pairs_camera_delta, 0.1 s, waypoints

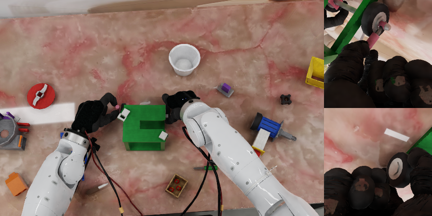R 29 16 1267, -50 45 74, -2 85 -53, 48, tips 2 -116 203, 0 -180 202, 8 -122 129, 21 -120 123, 32 -118 111. L -137 -4 1215, 93 -18 32, -28 -91 30, 8, tips 0 131 184, -4 156 186, -1 122 126, 9 123 120, 18 125 100. Camera 1214, 0 -35 -94

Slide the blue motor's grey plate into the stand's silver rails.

R: rotation rx=+0.0 ry=+0.1 rz=-0.7 grip=-9 thumb thumb_x=-2 thumb_y=+0 thumb_z=+0 index index_x=-1 index_y=-1 index_z=+0 | L: position x=+0 y=+1 z=+7 rotation rx=+0.3 ry=-0.1 rz=+0.9 grip=-8 thumb thumb_x=+0 thumb_y=+0 thumb_z=+0 index index_x=+0 index_y=+0 index_z=+0
